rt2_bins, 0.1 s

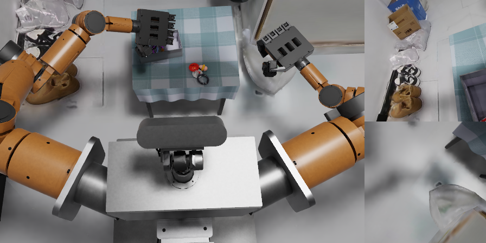R 450 -348 124, 8 8 -99, -99 8 -7, 34, tips -96 -77 145, -93 -111 149, -68 -127 147, -37 -90 43, -19 -109 36. L 567 107 103, 38 43 -81, 66 -74 -9, 45, tips -94 73 150, -107 128 149, -73 136 151, -37 90 43, -19 109 34. Camera -219 0 1279, 34 -1 -94, -4 -100 -1

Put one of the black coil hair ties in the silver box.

0 128 128 128 128 128 128 200 128 128 128 128 128 128 128 128 128 128 128 128 128 128 128 128 128 122 128 128 128 181 128 128 128 128 128 128 128 128 128 128 128 128 128 128 128
